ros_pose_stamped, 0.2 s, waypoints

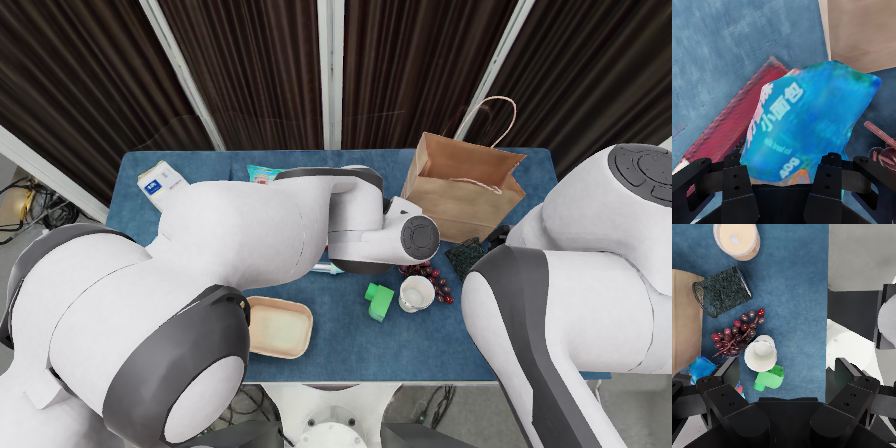R 320 -255 302, -3 1 -100, -100 2 3, 85. L 499 -96 30, 32 15 -94, -33 -91 -25, 45. Camera 175 -19 872, 41 1 -91, 2 -100 -1
right_pose: {position: {x: 0.3198, y: -0.2549, z: 0.3024}, orientation: {x: 0.699, y: -0.715, z: -0.013, w: 0.008}}
right_gripper: {position: 0.0849}
left_pose: {position: {x: 0.4993, y: -0.0962, z: 0.0296}, orientation: {x: -0.966, y: 0.185, z: -0.147, w: 0.104}}
left_gripper: {position: 0.0454}

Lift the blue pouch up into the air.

left_pose: {position: {x: 0.4923, y: -0.1013, z: 0.0691}, orientation: {x: -0.970, y: 0.176, z: -0.138, w: 0.094}}
left_gripper: {position: 0.0449}
